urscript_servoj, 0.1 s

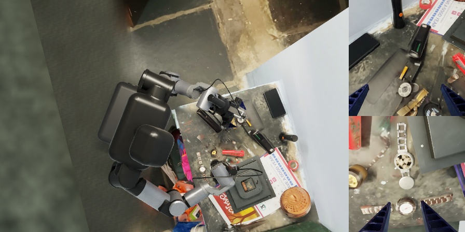R joints -77 -30 60 -71 -72 91 -66, 415 -82 74, 0 0 -100, 51 -86 0, 44. L joints -7 10 8 -136 14 83 92, 435 237 163, 79 -9 -61, -11 -99 0, 103. Camera 139 120 2012, -2 0 -100, 93 36 -2
servoj([-1.3379, -0.5186, 1.0538, -1.2390, -1.2501, 1.5892, -1.1440]) # right
rq_move(147) # right
servoj([-0.1250, 0.1675, 0.1459, -2.3821, 0.2482, 1.4567, 1.5972]) # left
rq_move(0) # left

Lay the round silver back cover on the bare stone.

servoj([-1.3263, -0.5126, 1.0617, -1.2300, -1.2405, 1.5744, -1.1466]) # right
rq_move(150) # right
